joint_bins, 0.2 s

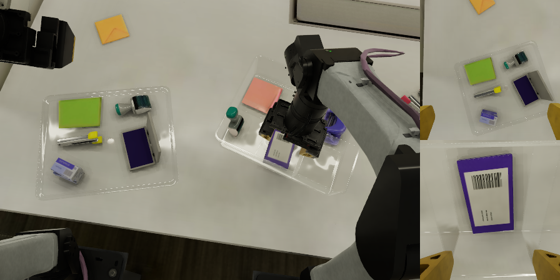R joints 13 99 72 -65 0 31, 289 -161 88, -3 0 -100, -31 -95 1, 65. L joints 13 76 98 -83 7 11, 276 272 317, 49 -1 -87, -1 -100 1, 94. Camera -10 -9 707, 41 1 -91, 13 -99 5

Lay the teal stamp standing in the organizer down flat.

128 129 129 127 128 129 171 128 128 128 128 128 128 255
